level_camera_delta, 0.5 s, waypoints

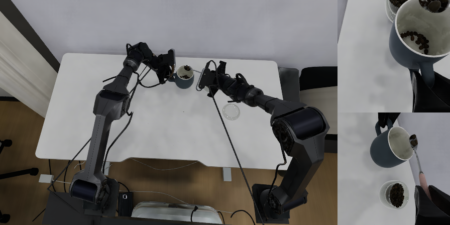R 165 783 491, -28 68 68, 30 -61 74, 10. L 10 868 544, 57 82 1, 5 -3 -100, 15. Camera 1011, 0 92 38, 100 0 0

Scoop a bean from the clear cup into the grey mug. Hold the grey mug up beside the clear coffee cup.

R503497517526465467490 L500500500500500500485
